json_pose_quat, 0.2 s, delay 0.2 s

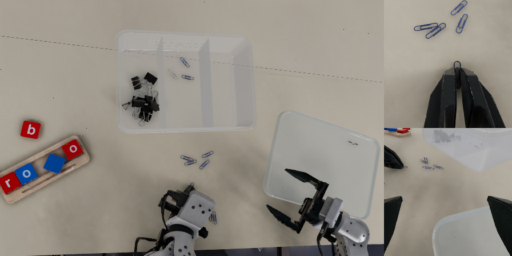R 242 -148 56, 51 84 -20, 85 -52 1, 82. L 239 35 10, 67 -34 -66, -44 -90 0, 6. Camera 293 208 700, 11 -25 -96, 0 -97 25
{"right": {"position": [0.242, -0.148, 0.056], "rotation": [0.308, -0.674, -0.380, -0.554], "gripper": 0.082}, "left": {"position": [0.239, 0.035, 0.010], "rotation": [0.096, 0.887, -0.207, 0.402], "gripper": 0.006}}

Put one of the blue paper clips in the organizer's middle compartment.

{"left": {"position": [0.247, 0.039, 0.063], "rotation": [0.095, 0.889, -0.209, 0.397], "gripper": 0.000}}
